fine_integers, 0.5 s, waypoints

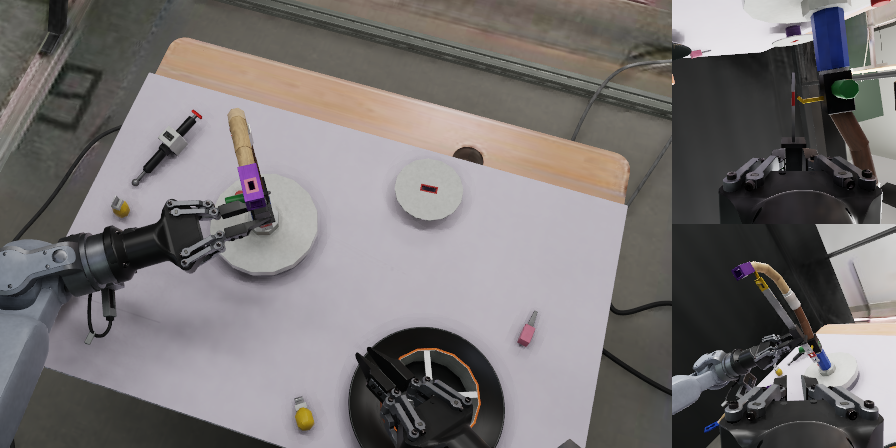R 318 48 245, 50 82 -29, 67 -57 -47, 17. L 462 230 186, 57 -82 6, 81 57 14, 18. Camera 156 30 983, 37 12 -92, 32 -95 0
31760,4799,24537,-19498,-5091,-10827,1658,46175,22967,18550,8115,13201,-6569,1785

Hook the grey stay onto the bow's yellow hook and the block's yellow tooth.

31752,4806,24545,-19503,-5091,-10832,1668,46064,23429,16698,8183,13515,-6571,0
